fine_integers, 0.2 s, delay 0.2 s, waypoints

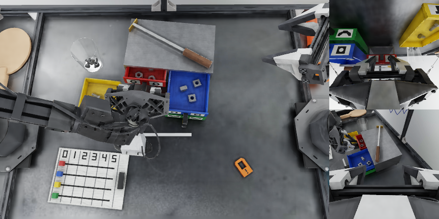R 141 -220 265, 40 68 -62, 87 -50 1, 76. L 116 64 83, 71 -6 -71, 9 100 1, 45. Camera -127 -1 688, 29 1 -96, 0 -100 -1
14059,-22040,26488,-21524,-12537,-10573,7581,11592,6361,8339,1039,23522,-345,4550

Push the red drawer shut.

14083,-22067,26436,-21619,-12557,-10496,7578,15593,5767,9139,1236,23466,-522,4608
